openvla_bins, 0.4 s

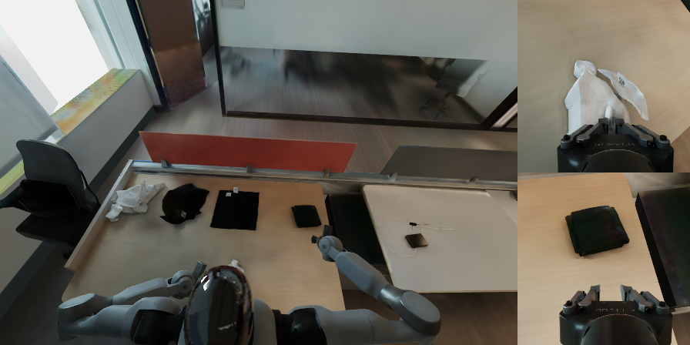R 330 376 1224, 7 18 98, 98 15 -10, 32. L -175 583 1147, 51 37 77, 79 13 -59, 9. Camera 1328, 3 -66 -75

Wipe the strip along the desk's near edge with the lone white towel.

128 128 128 128 128 128 81 199 127 132 122 134 115 0
